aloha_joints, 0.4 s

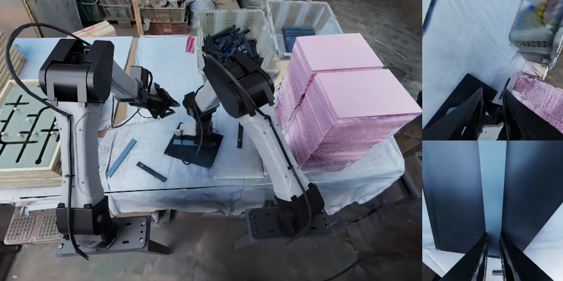R joints 30 149 84 -25 0 -52, 355 -28 20, 1 1 -100, 99 -14 1, 21. L joints -6 141 76 4 36 -44, 473 82 110, 33 -62 -71, 34 -62 71, 35. Camera -72 -4 768, 50 -7 -86, -7 -100 4
[-0.099, 2.458, 1.329, 0.063, 0.624, -0.764, 0.36, 0.522, 2.601, 1.473, -0.429, -0.003, -0.914, 0.21]

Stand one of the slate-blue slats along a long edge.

[-0.099, 2.458, 1.329, 0.063, 0.623, -0.764, 0.35, 0.486, 2.492, 1.507, -0.610, -0.053, -0.871, 0.00]
